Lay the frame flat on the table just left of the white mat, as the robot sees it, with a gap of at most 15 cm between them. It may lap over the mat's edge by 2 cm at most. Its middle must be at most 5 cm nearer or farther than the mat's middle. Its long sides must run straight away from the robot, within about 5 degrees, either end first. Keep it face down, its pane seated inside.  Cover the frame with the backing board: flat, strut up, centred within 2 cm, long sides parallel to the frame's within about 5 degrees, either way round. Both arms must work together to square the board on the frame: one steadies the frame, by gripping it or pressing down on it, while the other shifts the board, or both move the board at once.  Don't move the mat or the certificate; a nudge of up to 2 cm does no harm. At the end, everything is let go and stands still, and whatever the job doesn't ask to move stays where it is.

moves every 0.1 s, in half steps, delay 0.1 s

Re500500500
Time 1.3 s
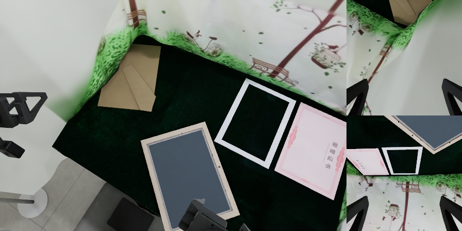C569 R524638248531583547415502552089e512631153 L415635314540560569410541517089e335596217

R504502502499500503500e504500502
R510502506501502506500e506500506
R515502510501504509500e510500508
R520500514502504511500e514500512
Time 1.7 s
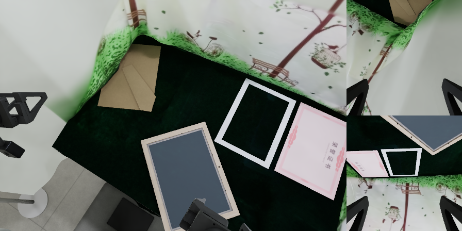C569 R524639248529584547415499553089e513631153 L415635314540560569410541517089e335596217

R524502516504506514500e515500514
R529502518503506517500e516500516
R531504521502506520500e520500518
R533506525502508520500e522498522
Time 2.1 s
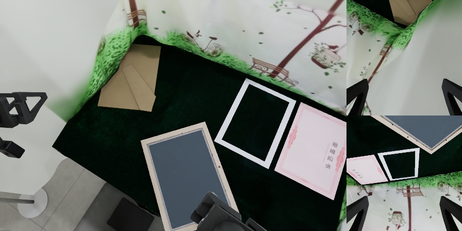C569 R530641252519586547418487556089e516631156 L415635314540560569410541517089e335596217

R534508526502510520500e522498522
R534512526499510522500e523496523
R535516528498510524500e525494527
R535520528497510523500e525492527
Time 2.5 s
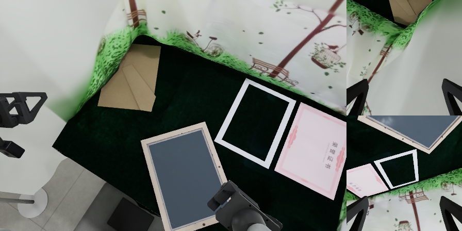C569 R535644256508589546425476561089e520631160 L415635314540560569410541517089e335596217

R535526528495510524500e525492527
R531530528494510525500e523490528
R530534527493512523500e523488528
R526536524490510522500e522486526
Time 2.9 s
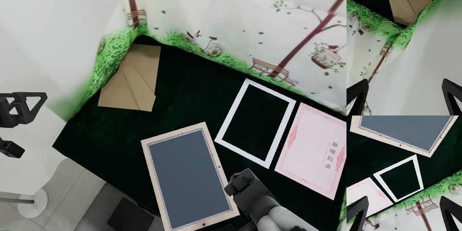C569 R541651261495591541435465568089e524630165 L415635314540560569410541517089e335596217

R523542519488510523500e522484529
R521546516486512520500e521482527
R517548513485512518500e518482527
R511554507483510519500e518480527
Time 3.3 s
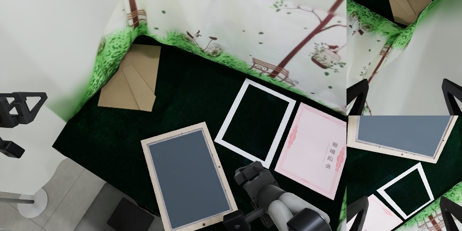C569 R545664265480593532449462577089e529627171 L415635314540560569410541517089e335596217

R510552501481510518500e515478526
R507552496479510515500e514478524
R504552491479510512500e512478521
R501554483478508511500e510478517
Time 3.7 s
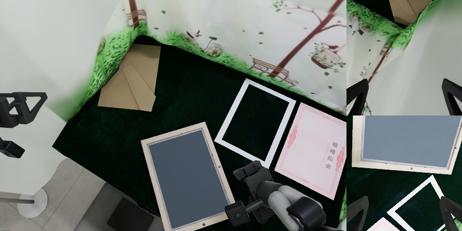C569 R545675264470593522458467584089e531625175 L415635314540560569410541517089e335596217

R497554476478508511500e507476517
R498548473479508508500e506476515
R499544470478508506500e505476513
R497542464477506504500e505478513
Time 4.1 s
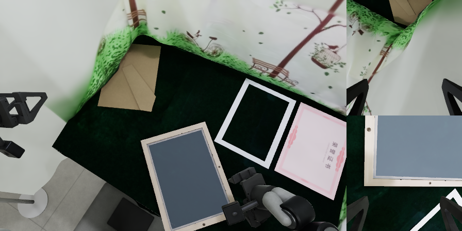C569 R543687259463593508465478591089e533621178 L415635314540560569410541517089e335596217

R496538463479504503500e503480510
R499534463482504501500e502480508
R500530465484504500500e501482506
R498524466485504502500e501484506
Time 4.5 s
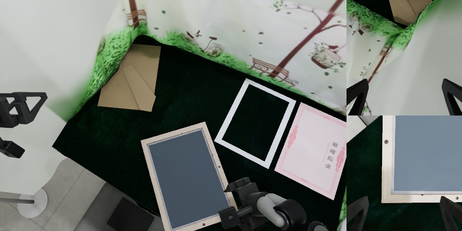C569 R541695251460592496468490594089e533618180 L415635314540560569410541517089e335596217

R501518469487504501500e500486504
R502514476490504499500e499488503
R503510482493502500500e501490502
R504506486e501494502
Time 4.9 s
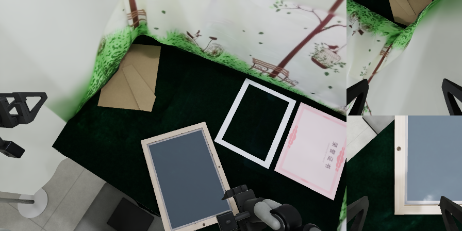C569 R540699245459590489470498595089e533616181 L415635314540560569410541517089e335596217

R504502495e500496500
R502498499
hold
hold
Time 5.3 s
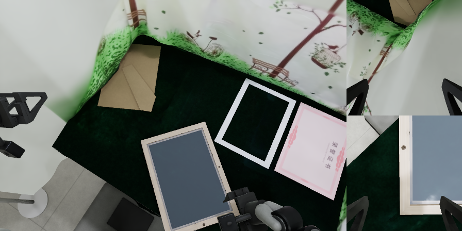C569 R541700244459590488471500596089e533615181 L415635314540560569410541517089e335596217

hold
hold
R497506499499500498492 L521492488495502508500
R495512499499500498492 L542484473492504514500
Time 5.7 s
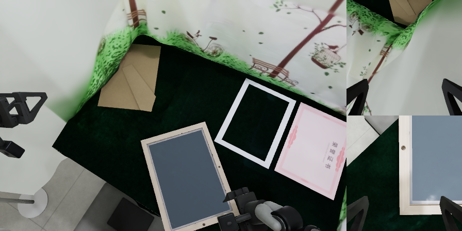C569 R541700244459590488471499596088e533615181 L414635314539561569410540516089e335595218

R492514498500500500486 L563476461490506518500
R492514498500500500491 L566482459490504518500
R492514495498500501495 L557484466491502517500
R491516496498500501492 L555490467496496516500
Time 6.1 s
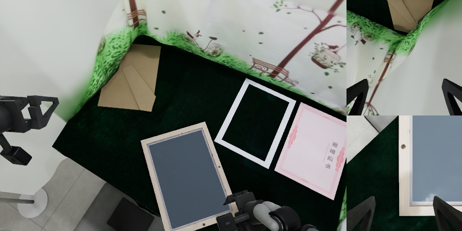C569 R540701244460591488471500596072e533615181 L425630308533569564406531515089e335587226

R491516496498500501492 L549490473500490516500
R491520496498500501486 L546490472505490516500
R489520497498500501491 L539488479508490514500
R487520498500500500486 L534490482510488513500
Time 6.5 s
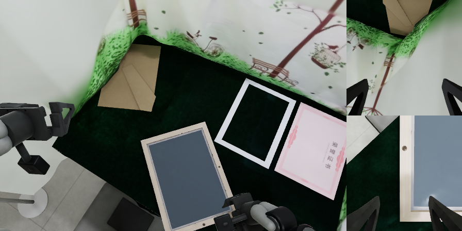C569 R539704244460591487470500595055e533617181 L434628303520572567402521506089e341574238

R489518497500500500491 L530494484510486513500
R491512496499500503495 L527496486510486513500
R495506496 L525498487512486512500
R496504498 L525500487512484512500
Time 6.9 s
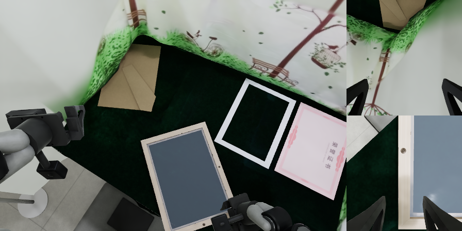C569 R538706244460591488470500595046e533618181 L439627302509569572401515497089e353561244

R498504497 L528500488513484513500
R498504497 L527508491510484513500
R498502497 L525518492508484514500
L527524498509484515500e631464529
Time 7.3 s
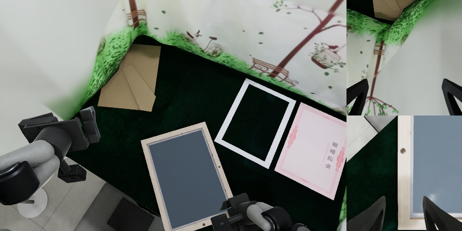C569 R538707244460591488470500595046e533618181 L444626300495562578401509487089e372549251

L531524505511484514500e637474523
L536538514509488515500
L537552520507490517500
L531564528503494517500
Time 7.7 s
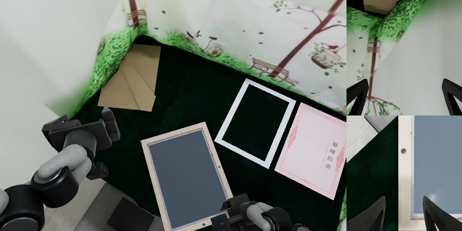C569 R538707243460591488470500596046e533618181 L451631302482555581403502477089e396545257

L525568530499500514500
L522566533497502511500
L521562536495502508500
Re500496500 L516538523e526526531
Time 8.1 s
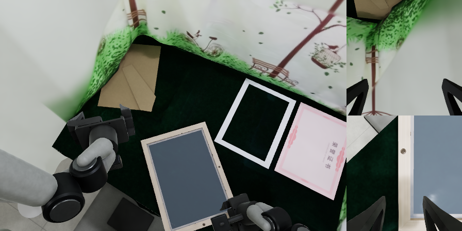C569 R538707244460591488471500596046e533618181 L455644309475554581403493475089e413551266

L513540522497502502500
Re500498500 L509526515e509522527
R503496505 L510540524495500503500
R502498503 L512552532491498501500
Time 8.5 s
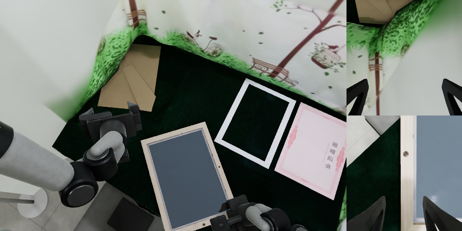C569 R537708242459590487471501596046e533618181 L457650313475555580403491476089e417557272

L515562545489496497500
L515568540487496498500
L515566540486496496500
L513566541484494493500
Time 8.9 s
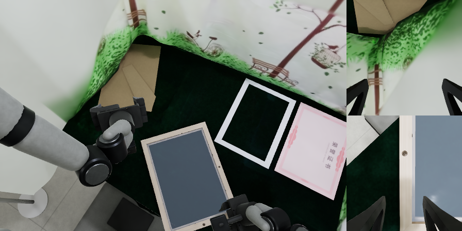C569 R537707243459590487471501596046e533618181 L460661322473561575404491473089e418565281

L510566541483492491500
L509562543482490490500
L506564545482490490500
L506564545482490490500
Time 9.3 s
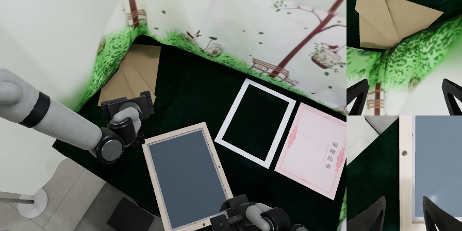C569 R537707243459590487471501596046e533618181 L463675331474571566405494469089e417576289

L504566542482488490500
L504566542482488490500
L504566542482488490500
L503566540482488490500
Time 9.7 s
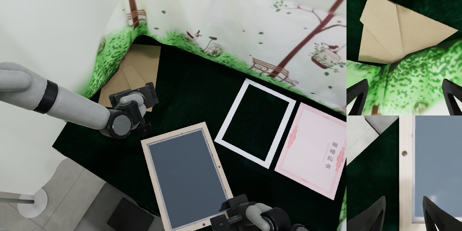C569 R537707243459590487471500596046e533618181 L465687340475579555407497463089e415587295

L503566540479488489500
L504564537482490490500
L500556535486490492500
L500548523487492494500
